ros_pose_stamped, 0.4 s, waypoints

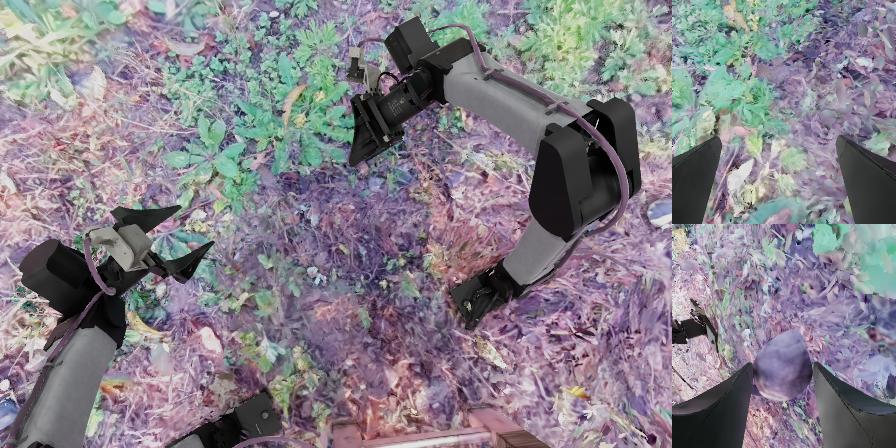R 347 -155 281, 8 80 -59, 16 -59 -79, 45. L 361 175 308, 29 -94 -18, -96 -29 -4, 86. Camera 145 -12 940, 16 -7 -99, -46 -89 -1
right_pose: {position: {x: 0.3468, y: -0.1550, z: 0.2809}, orientation: {x: -0.889, y: -0.053, z: -0.072, w: 0.448}}
right_gripper: {position: 0.0447}
left_pose: {position: {x: 0.3606, y: 0.1753, z: 0.3080}, orientation: {x: 0.609, y: -0.469, z: 0.523, w: 0.368}}
left_gripper: {position: 0.0863}

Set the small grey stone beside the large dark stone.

right_pose: {position: {x: 0.3367, y: -0.1003, z: 0.3124}, orientation: {x: -0.780, y: 0.013, z: -0.051, w: 0.624}}
right_gripper: {position: 0.0000}
left_pose: {position: {x: 0.3375, y: 0.1199, z: 0.3196}, orientation: {x: 0.555, y: -0.460, z: 0.524, w: 0.454}}
left_gripper: {position: 0.0867}
